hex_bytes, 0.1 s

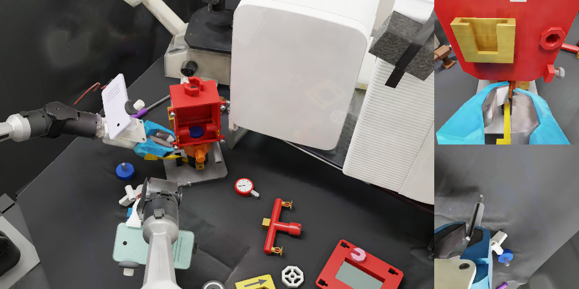R -170 1016 596, -30 91 31, -95 -30 -4, 13. L -112 1019 827, 84 50 19, 22 0 -98, 9. Camera 1119, 0 78 63, 100 0 0

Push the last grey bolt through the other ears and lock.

8008008007FD7F67FDFFF800800800800800800FFF
